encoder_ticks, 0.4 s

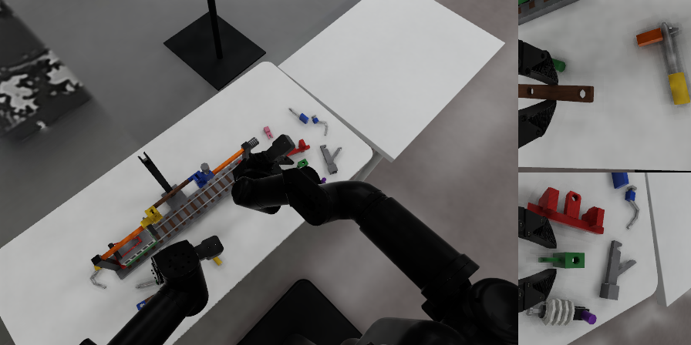R joints 106 -171 -39 -47 158 -61 -64, 481 -386 47, -16 -68 -71, -97 25 -1, 27. L joints -80 19 -115 -93 13 64 -58, 456 146 62, 3 25 -97, -97 25 3, 18. Camera 242 6 1053, 28 -27 -92, -69 -72 0
3252,99,1603,1508,3850,1353,1322,27,1134,2267,736,993,2191,2779,1393,18

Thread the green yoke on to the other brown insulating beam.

3281,92,1603,1556,3853,1376,1322,28,1134,2267,736,993,2191,2779,1393,0
